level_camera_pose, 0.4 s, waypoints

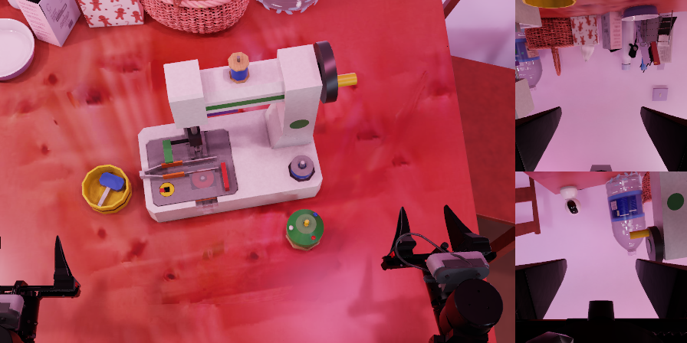R 256 910 286, -13 15 98, -98 -18 -10, 71. L -355 936 246, -2 4 100, -100 -6 -2, 88. Camera 1106, 0 93 36, 100 0 0
R564728322487515598402482490071 L411734312498504600400494498088

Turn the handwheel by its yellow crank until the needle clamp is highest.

R561724340448524582429434475049
